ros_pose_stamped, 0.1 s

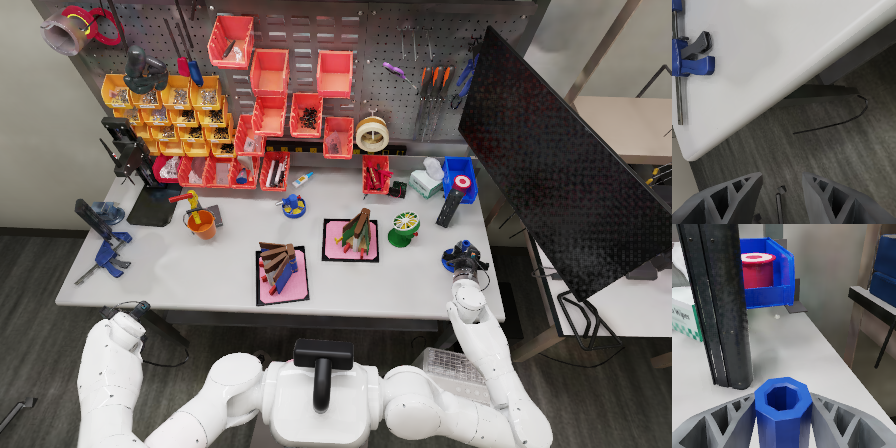R 527 -447 120, 92 -21 -34, -23 -97 0, 27. L 173 603 153, 36 45 -81, -40 -71 -58, 21. Camera -113 -34 1198, 54 3 -84, 7 -100 1
right_pose: {position: {x: 0.5274, y: -0.4473, z: 0.1195}, orientation: {x: 0.812, y: -0.092, z: 0.573, w: 0.067}}
right_gripper: {position: 0.0274}
left_pose: {position: {x: 0.1727, y: 0.6030, z: 0.1530}, orientation: {x: -0.917, y: 0.256, z: -0.119, w: 0.281}}
left_gripper: {position: 0.0211}

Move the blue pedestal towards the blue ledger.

right_pose: {position: {x: 0.5144, y: -0.4276, z: 0.1687}, orientation: {x: 0.814, y: -0.051, z: 0.579, w: 0.017}}
right_gripper: {position: 0.0000}
left_pose: {position: {x: 0.1727, y: 0.6029, z: 0.1530}, orientation: {x: -0.918, y: 0.256, z: -0.119, w: 0.281}}
left_gripper: {position: 0.0223}
